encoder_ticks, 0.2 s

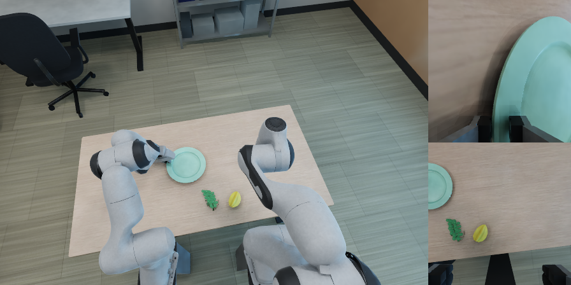R joints 1 -39 1 -158 0 120 46, 332 -239 445, 1 0 -100, 1 -100 0, 78. L joints 14 57 -8 -105 -41 143 100, 550 255 26, -8 -51 -85, -13 -84 52, 15. Camera -92 -20 1358, 50 -2 -87, -5 -100 -1
2061,1606,2057,248,2051,3413,2571,78,2212,2694,1955,857,1583,3679,3188,15

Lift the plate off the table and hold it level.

2061,1606,2057,248,2051,3413,2571,78,2283,2672,1932,874,1580,3539,3215,0
